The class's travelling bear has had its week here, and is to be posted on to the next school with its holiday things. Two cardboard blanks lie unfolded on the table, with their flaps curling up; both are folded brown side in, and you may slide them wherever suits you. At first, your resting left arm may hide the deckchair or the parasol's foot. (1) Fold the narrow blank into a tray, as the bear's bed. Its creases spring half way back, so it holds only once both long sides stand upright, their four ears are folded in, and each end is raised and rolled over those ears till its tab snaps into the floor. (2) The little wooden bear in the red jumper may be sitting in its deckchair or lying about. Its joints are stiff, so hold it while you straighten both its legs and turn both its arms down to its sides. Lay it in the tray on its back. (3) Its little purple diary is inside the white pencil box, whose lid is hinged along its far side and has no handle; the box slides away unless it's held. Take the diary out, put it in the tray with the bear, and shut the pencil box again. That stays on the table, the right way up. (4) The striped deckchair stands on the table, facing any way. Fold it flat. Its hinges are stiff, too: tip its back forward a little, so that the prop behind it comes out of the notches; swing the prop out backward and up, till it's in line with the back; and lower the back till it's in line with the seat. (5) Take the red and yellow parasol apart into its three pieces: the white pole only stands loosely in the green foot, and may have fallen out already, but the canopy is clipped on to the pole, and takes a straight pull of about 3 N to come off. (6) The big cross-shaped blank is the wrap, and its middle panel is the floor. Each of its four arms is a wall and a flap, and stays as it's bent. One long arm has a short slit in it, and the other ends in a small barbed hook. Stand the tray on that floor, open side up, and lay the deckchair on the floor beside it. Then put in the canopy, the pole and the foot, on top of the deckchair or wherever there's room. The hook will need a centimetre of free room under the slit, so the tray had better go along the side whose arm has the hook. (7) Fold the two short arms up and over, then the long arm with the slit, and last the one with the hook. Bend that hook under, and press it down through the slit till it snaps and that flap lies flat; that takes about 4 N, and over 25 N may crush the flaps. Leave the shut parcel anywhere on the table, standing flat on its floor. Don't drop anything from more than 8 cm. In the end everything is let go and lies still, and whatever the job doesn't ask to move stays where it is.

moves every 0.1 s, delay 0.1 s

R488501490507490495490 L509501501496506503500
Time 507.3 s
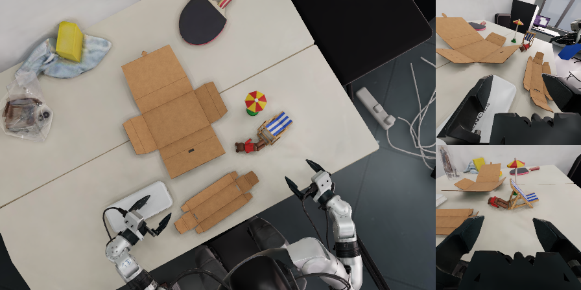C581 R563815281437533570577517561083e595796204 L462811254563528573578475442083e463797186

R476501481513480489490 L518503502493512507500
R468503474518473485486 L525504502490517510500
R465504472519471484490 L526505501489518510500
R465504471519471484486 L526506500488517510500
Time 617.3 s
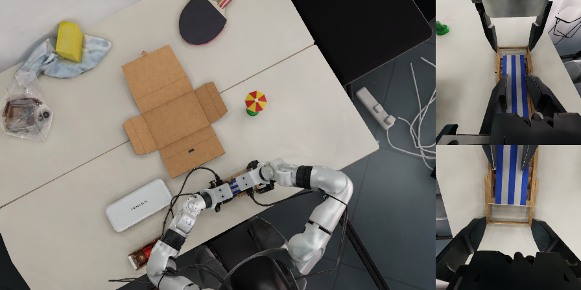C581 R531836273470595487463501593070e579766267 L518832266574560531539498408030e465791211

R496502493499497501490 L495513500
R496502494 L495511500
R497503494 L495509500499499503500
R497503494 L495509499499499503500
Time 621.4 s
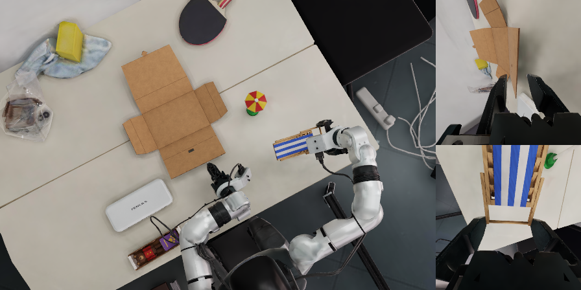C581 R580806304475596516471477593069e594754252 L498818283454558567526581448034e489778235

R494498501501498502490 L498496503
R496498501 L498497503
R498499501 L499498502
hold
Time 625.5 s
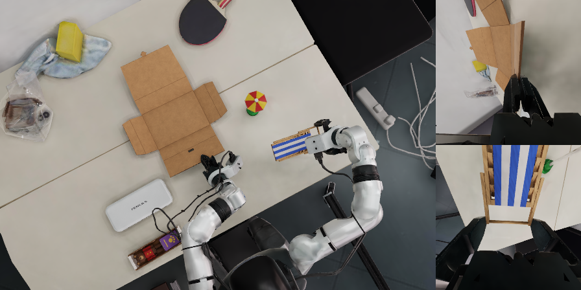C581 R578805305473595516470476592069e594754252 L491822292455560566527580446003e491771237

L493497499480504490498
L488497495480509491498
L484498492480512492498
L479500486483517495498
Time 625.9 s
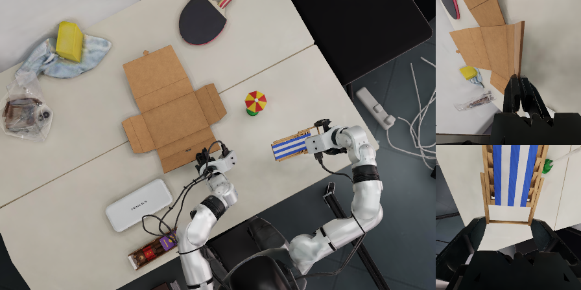C581 R578805305473595516470476592069e594754252 L487818292468580552530560426003e486759235

L478501482485521496498
L474502477488526498498
L472503475491529499498
L473504473494531500498
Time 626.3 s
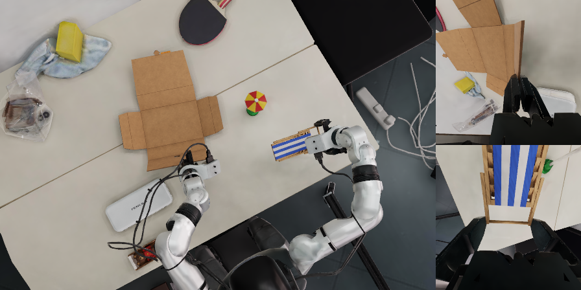C581 R578805305473595516470476592069e594754252 L477817286482586547514550414003e476752229

L473505473496531500498
L475504476498530500498e471504469
L476503478498529500498e476509473
L481502483499526501498
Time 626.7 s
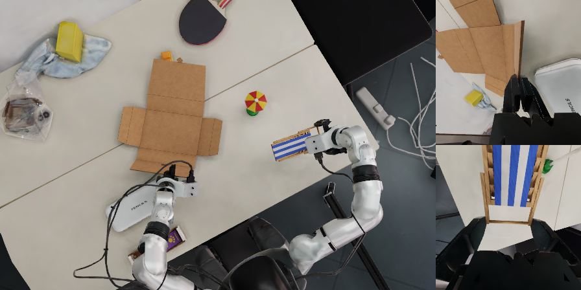C581 R578805305473595516470476592069e594754252 L465818277498588548485547413003e464750218

L487501486499525500498
L491500490499519500498
L492499493500514500498
L496499496500508500498
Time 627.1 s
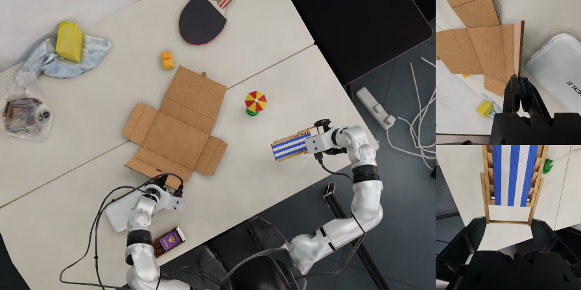C581 R578805305473595516470476592069e594754252 L461818272512589545459546421003e460753214

L497500498
hold
hold
hold
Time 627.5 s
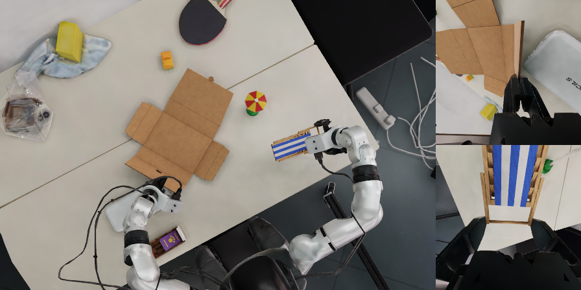C581 R578805305473595516470476592069e594754252 L460818272513589545456546423003e460754214

hold
hold
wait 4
L500499500500502499498
L500499499500506499498
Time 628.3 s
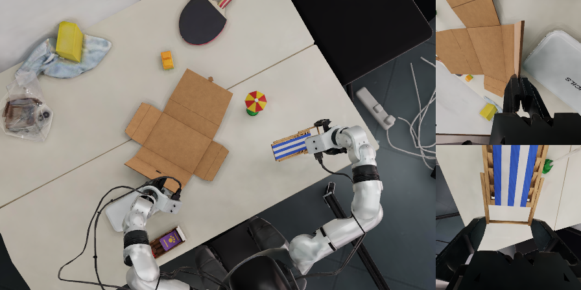C581 R578805305473595516470476592069e594754252 L460818272513589545456546422003e460754214

L500499498500510500498
L503499496500514500498
L506499493500517500498
L508499491500518500498
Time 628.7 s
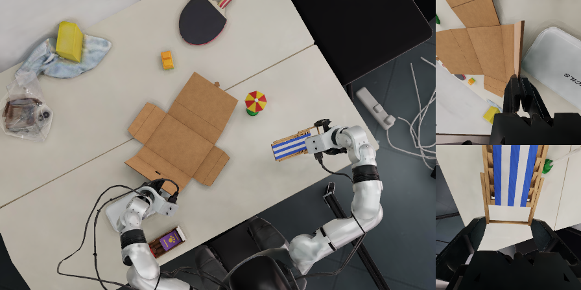C581 R578805305473595516470476592069e594754252 L459818271518589543449546427003e460755214

L510499487500519500498
L511500484500518500498
L513500480500518500498
L514500479500518500498
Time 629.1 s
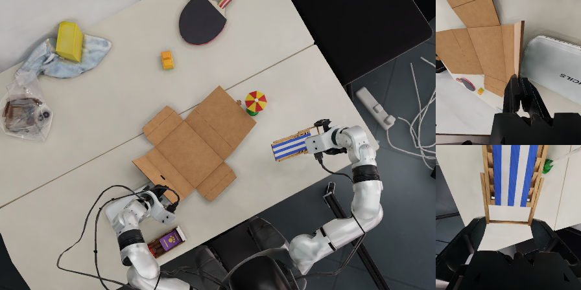C581 R578805305473595516470476592069e594754252 L461818266527588539435546439003e460756214

L516500480500519500498
L517499481500519500498
L517499484500519500498
L517499488500519500498
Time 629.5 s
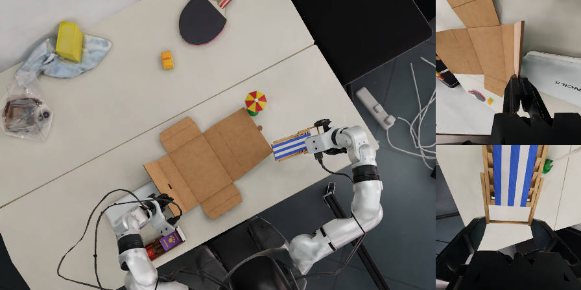C581 R578805305473595516470476592069e594754252 L467818259535588532423546456003e459754212

L516500495500520500498
L517499500499521501498e506506514
L515499509500521501498
L513499515500520501498
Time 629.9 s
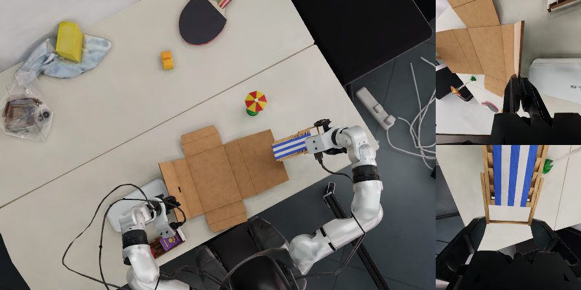C581 R578805305473595516470476592069e594754252 L472818259542588522415547475003e461755215

L507499512500513501498
L501499510500509501498
L502499509499508501498
L504501510499509501498
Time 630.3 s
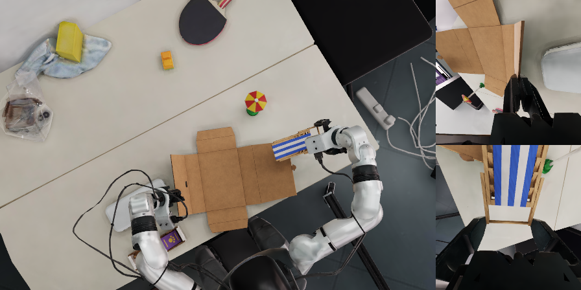C581 R578805305473595516470476592069e594754252 L476818263545587517413548488003e465758222

L498501507499506502498
L496501504499504502498
L496500504499503502498
L498501504499504502498
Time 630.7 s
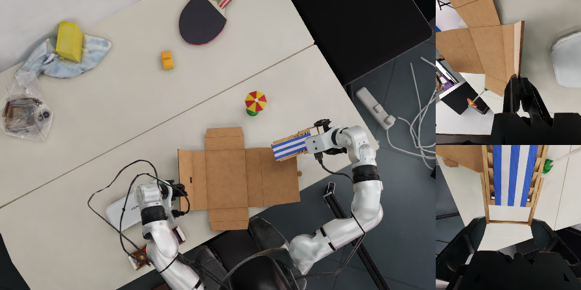C581 R578805305473595516470476592069e594754252 L478818267547587513413548495003e471760228

L498501505499504503498
L498500505500504503498
L496500504500503503498
L494500501499502503498e508509505
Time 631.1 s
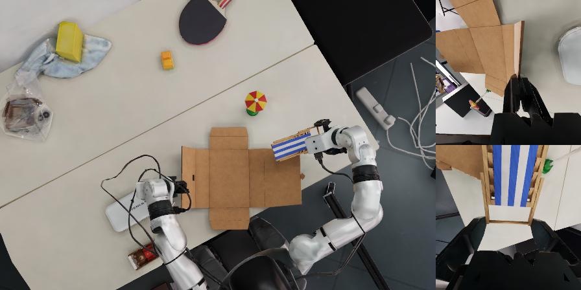C581 R578805305473595516470476592069e594754252 L480818269549587510413549500003e476764232

L494500500499501503498
L493499499499500503498
L495500499499500503498
L496500499499501503498
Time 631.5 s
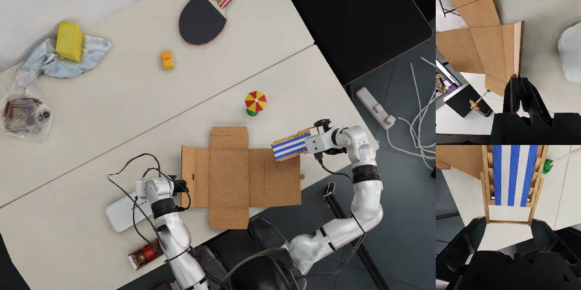C581 R578805305473595516470476592069e594754252 L479818269549587510413549500003e478766233

L497500499
L497501499e498497499
L498501499e497497499
Le497496499
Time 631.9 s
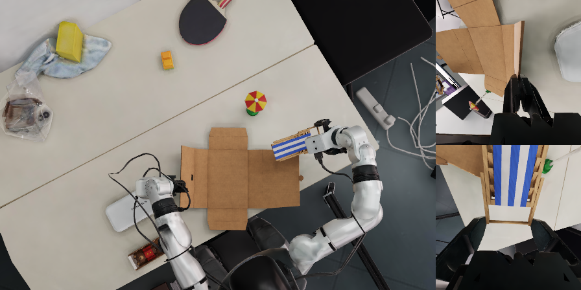C581 R578805305473595516470476592069e594754252 L478818269546588509411546500003e478767233

hold
hold
hold
hold
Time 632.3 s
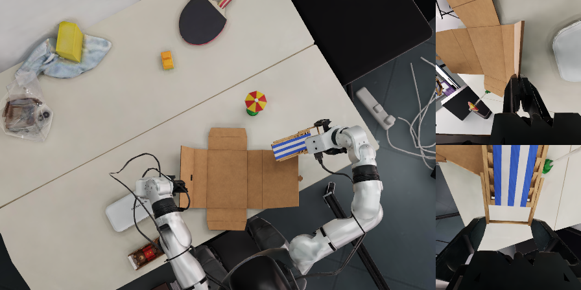C581 R578805305473595516470476592069e594754252 L478818269546588509411546500003e478766233

L501499500500500500520
L501499500500500500520
L500500500501499500514
hold
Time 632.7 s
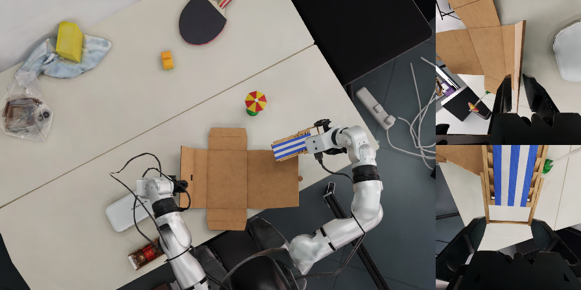C581 R578805305473595516470476592069e594754252 L478818269545589509411546500020e478766233

L502499501e500501500
L502500501e504504502
Le503504501
L498501499e502504501
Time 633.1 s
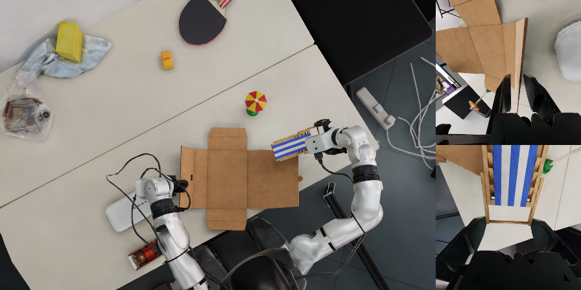C581 R578805305473595516470476592069e594754252 L478818269546588510412547501021e477765232

L499501499e502504501
Le503504502
Le503504502
hold
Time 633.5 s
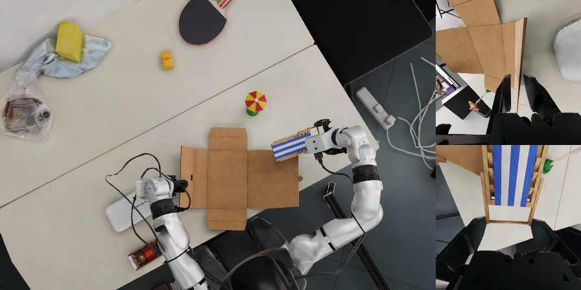C581 R578805305473595516470476592070e594754252 L478818269546588510411546501021e477765232

L496494499
L493488498
R485498496500493498490 L490485498
R471497493501487496490 L490483499e502501501
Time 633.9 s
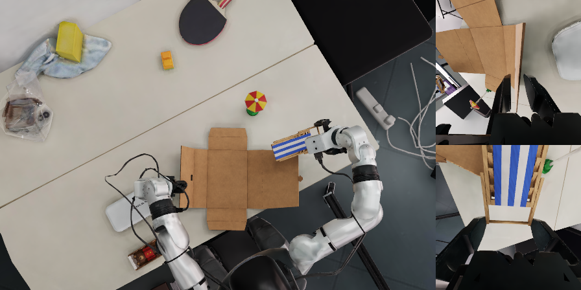C581 R578805304473595516469476592070e594754253 L477816268547588509412547500021e477764232

R468496494501486495490 L492487500e502501501
R469497494501486495490 L484488491499497504500e487482490
R467496494502486495490 L477488481498494506500
R467496494502486495490 L480490475496494505500
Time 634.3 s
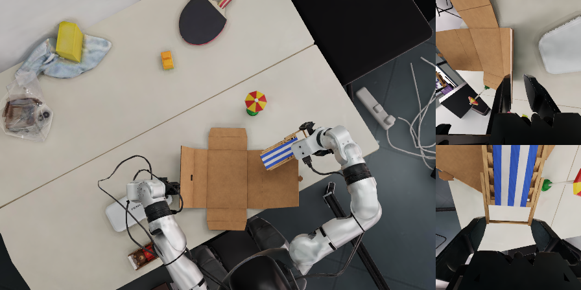C581 R567805302476596512454478586069e593754254 L471811266542590511410543496021e474761230

R467497494502485495490 L488496472496495503500
R466498495502485495490 L487499470496495505500
R467497495502486495490 L488498471497495504500
R467498496502486495490 L490500471497495504500
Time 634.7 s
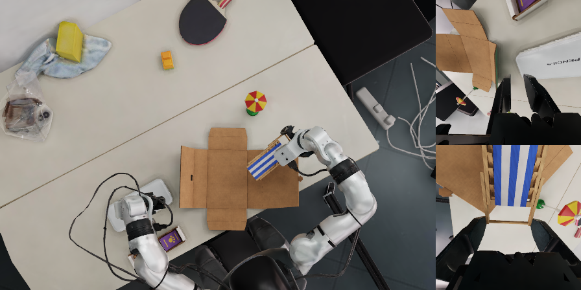C581 R555804300479597508438480576069e589754258 L461810255534594510407535485021e464752219

R466499496503485495490 L489501470497494505500
R467499496503486496490 L490501471497495505500
R468499497503486496490 L491502471497495505500
R467500497503486496490 L489504469497495505500
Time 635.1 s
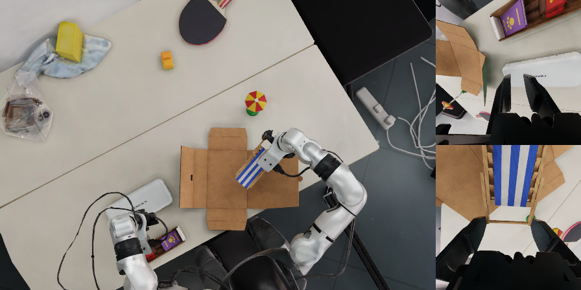C581 R542806297485599506423484562070e582754263 L454810241524597509407525474021e459748207

R468500498503486496490 L490505470497494505500
R468501499503486496490 L490506470497495505500e497495476
R467502499503486496490e474507513 L489506470497494505500e498497475
R468502499503486496490e474508511 L488508469496494506500
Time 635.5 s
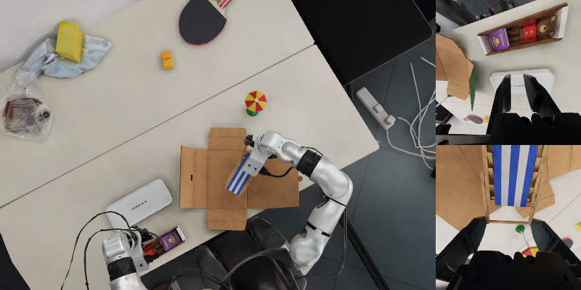C581 R529808295489599504412489546070e573756268 L448812229515599507408517464021e457747196

R469504500504487497490 L488511469496494506500
R468505500504486497490 L487510470497494506500
R470507500503486497490 L487510472497495506500
R472510501503486496490 L484512473497495507500
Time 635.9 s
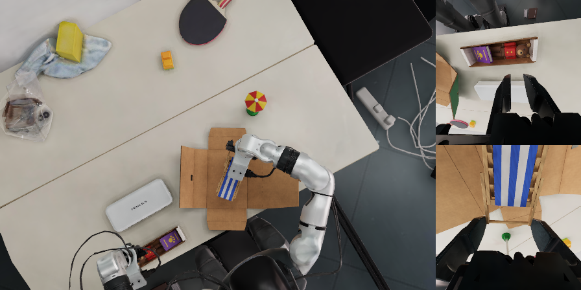C581 R518812293493600504405492529070e562759271 L443815217508600504412509454021e456749187

R475512501503487496490 L482514475496495507500
R479512502503488496490 L483514478497495506500
R486507503503492497490 L488510485497497505500
R489507504503493498490 L493505493499499503500
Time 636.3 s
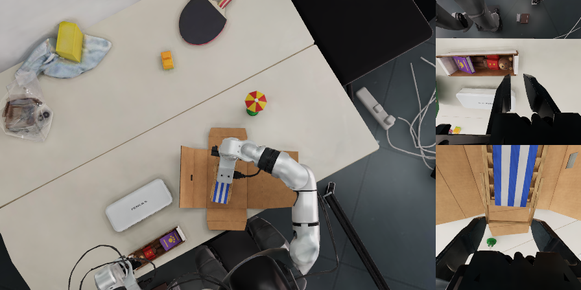C581 R510817292497600504401497516070e553762272 L438819209502600501415502448021e456750182

R490508503503493498490 L498502499
R491508502503493498490
R493506503503494498490 L500501502
R494504503502495499490 L501501502
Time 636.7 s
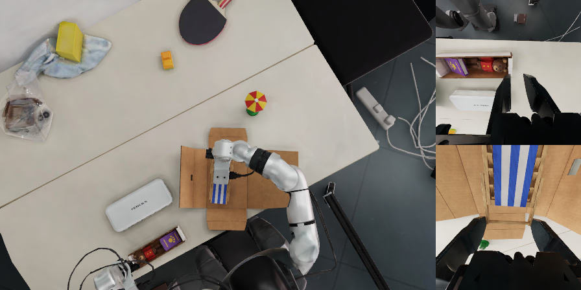C581 R507821292499600505400499508070e547765271 L436820207500600500416500446021e456751181

R494503503502496499490
R495503503502496499490 L500500503
R495503502502496499490 L500499503
R495503502502496499490
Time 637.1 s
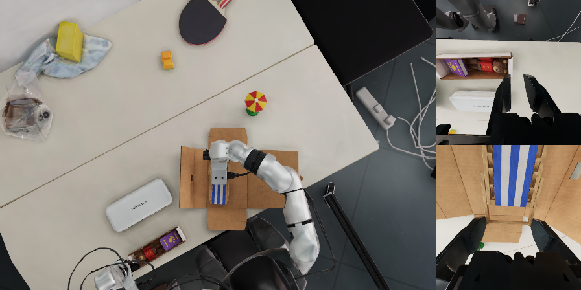C581 R505824292500600505400500503070e544767270 L437820207500600500415500447021e456751181

R497500503503497499490
R499498503503498499490
R500497503
R499496503
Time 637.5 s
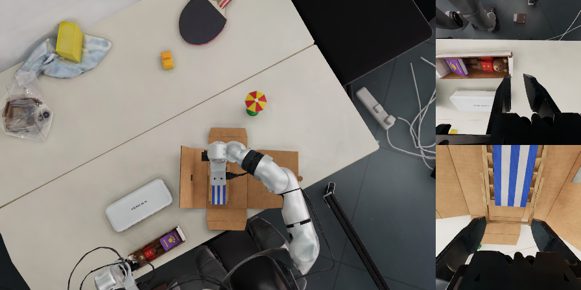C581 R504825291501600505400501500070e542768269 L436820208500600500415500447021e456751182

R499496503
R499496503
R499496503
R499497502
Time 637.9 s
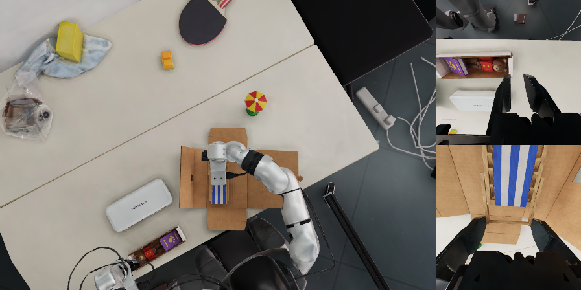C581 R504825292501600506400501500070e542768269 L436820208500600500415500447021e456751182

R499498501
hold
hold
hold
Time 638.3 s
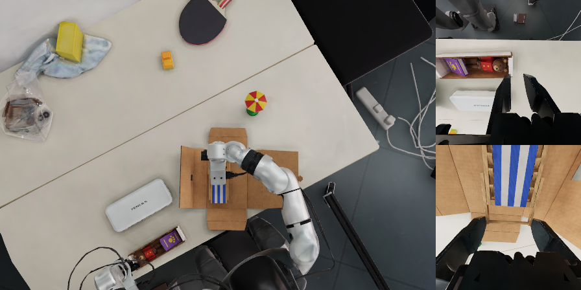C581 R504824292501600507400501500070e542768269 L436820208500600500415500447021e456751182

hold
R500506500500501500490 L502506501
R499511500 L504511502
R499516501499502500490 L506515505
R500517501 L507515505
R501511501 L505511503
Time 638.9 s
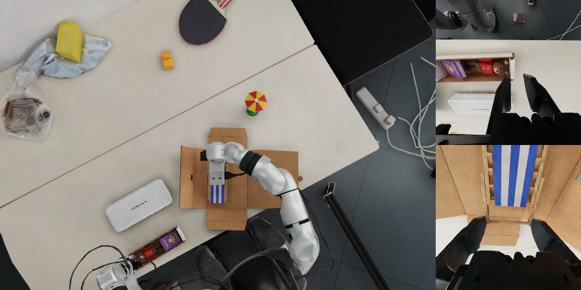C581 R503827292501600507400501501070e541769269 L437824208499600499415499448021e456752183

R502508501 L503509502
R502509500 L502509501
R502510500 L502510500
R502510500 L501509500e498507499
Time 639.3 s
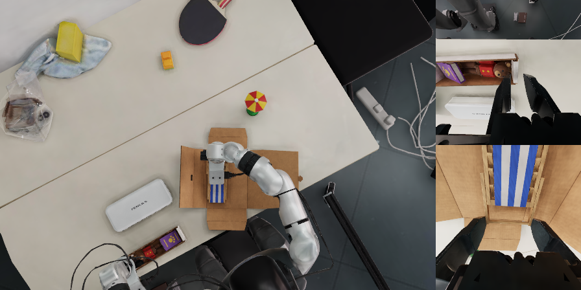C581 R503830293501600507400501501070e540771268 L438827209499600499414499448021e455753184

R502508500 L501508500e498507498
R502508499 L499505504
R502508499 L497504504
R502508499 L498505501
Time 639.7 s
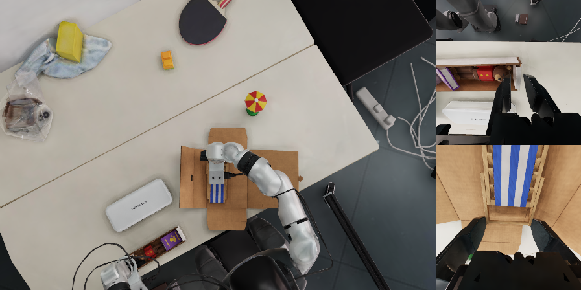C581 R503832293501600507400500501070e539773268 L439830209501600499415500448021e455754184

R502507499 L499503500
R502505499
R502504499
R503504498
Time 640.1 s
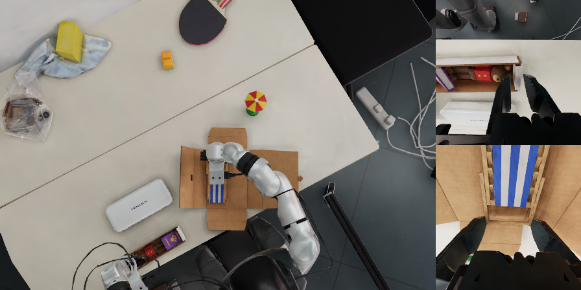C581 R503833293501600507400500501070e539773267 L438831209500600500415500448021e454755185

R503504498
R502503499
R502502500
hold
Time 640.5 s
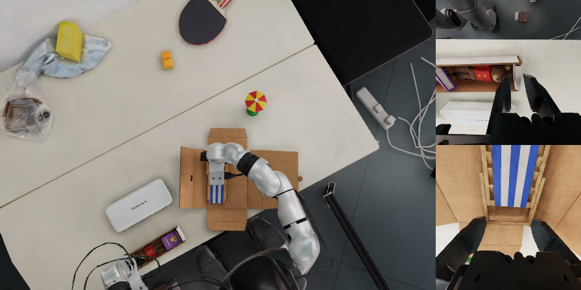C581 R503834292500600507400500501070e539773267 L438831210500600500415500448021e454755185

hold
R501500500500500500514 L501501500500499500485
R501500500500500500507 L501500500500499500485
L502500501500499500494
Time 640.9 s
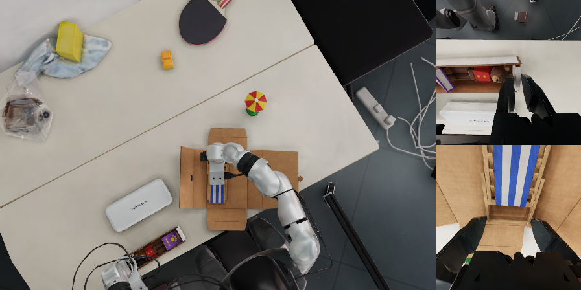C581 R504834292501600506400501501078e539774267 L438831209500600500415499448009e454755185

hold
hold
hold
hold
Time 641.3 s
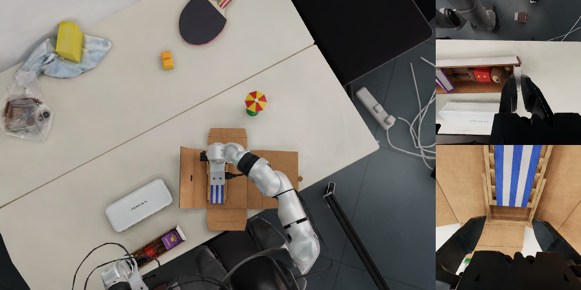C581 R504834292501600506400501501077e539773268 L439831209499600500415499447009e455755185

hold
R499490500
R499482500
R499476499 L500492501
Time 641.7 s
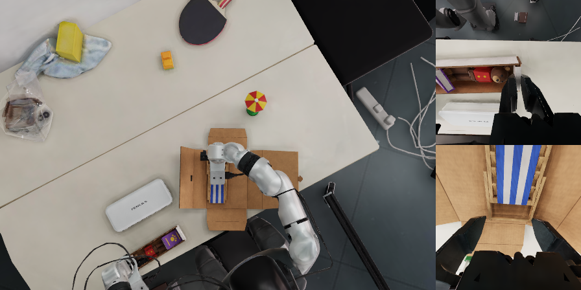C581 R504832293501600507400501501077e540772268 L439831209499600499415499447009e455755184

R498476497 L501485501
R503473498494516504500 L501480501
R507469498489531509500 L502479500
R513468499486541512500 L516472504500499499500
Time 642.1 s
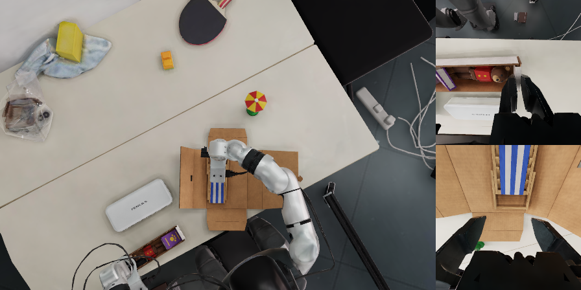C581 R506823294500600505401499513077e544767270 L439826210499600500415499447009e455753183

R513468497486542513500 L529466508500497499500
R516471497485542513500 L545469515500496498500
R519474497485542513500 L552477519499495497500
R522478498485542513504 L556486522499494497500
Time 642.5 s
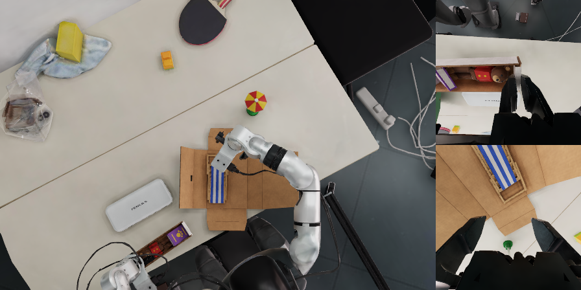C581 R515811296483598493427492568077e560761272 L450814214497600500418498444009e457751179

R524481499485543513500 L556490523499493497500
R526485499485542513500 L555494525499494498500
R527487500485542513500 L554496525500494499500
R522489506492539512500 L553498527501493499500e499492537
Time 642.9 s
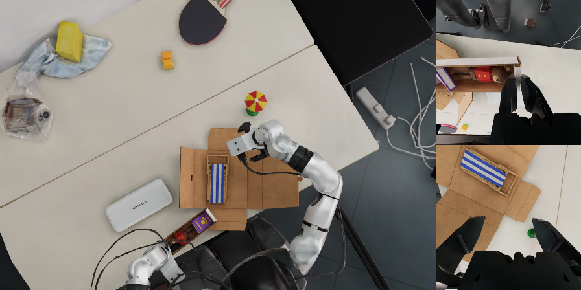C581 R525806297467594492468496595080e572759269 L467812222499600498420498439009e457749184

R517489512499537511500 L552498528502492499500e502494545
R513491517503536510500 L548498530502485500500
R513491519504536510500 L544497531503477500500
R509492522504535510500 L542500529502471500500
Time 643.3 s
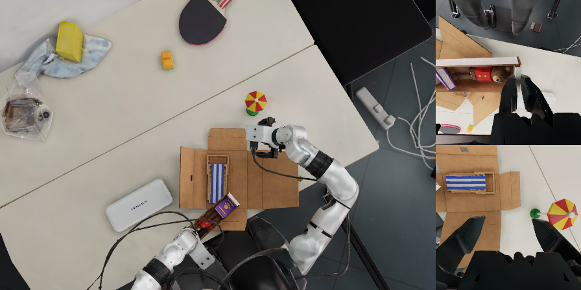C581 R534802304455588514522495598080e581758265 L488813232499600497429497429009e460745203

R507492524504536510500 L541501529502469500500
R504493526504536510500e500512503 L540504529502470500500
R504493528504537510500e497515505 L539505532503469500500
R499491530505536511500 L538507533504469500500
